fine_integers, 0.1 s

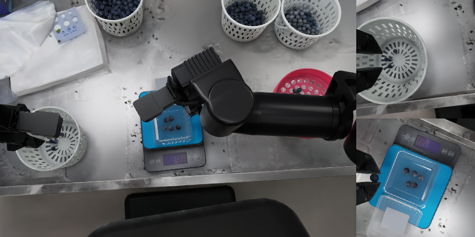R 355 -39 163, 1 1 -100, 90 43 1, 13. L 303 348 171, 0 0 -100, -98 17 0, 22. Camera 158 2 919, 21 -1 -98, -7 -100 0
35472,-3922,16334,16745,26515,183,1322,30304,34839,17132,20185,-24048,-4,2215

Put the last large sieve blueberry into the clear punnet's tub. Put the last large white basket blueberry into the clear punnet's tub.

35353,-1092,11832,18143,25697,-27,1190,30298,34822,17128,20191,-24055,-14,2212
